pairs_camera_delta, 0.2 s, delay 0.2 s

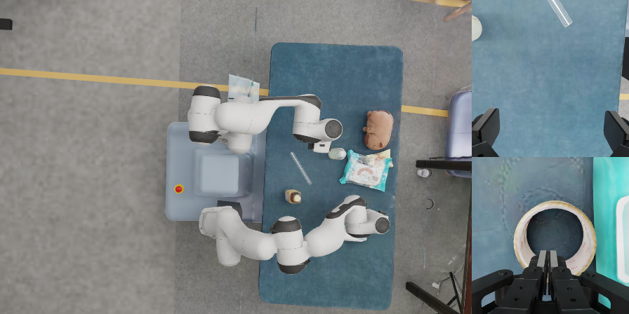R 615 286 1931, -2 -1 100, -22 98 1, 2. L 349 -107 1722, -3 -1 100, -100 -9 -3, 85. Camera 2014, 3 0 -100

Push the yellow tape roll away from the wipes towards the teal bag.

R: position x=+1 y=+2 z=+4 rotation rx=-0.3 ry=-0.9 rz=-1.2 grip=-2
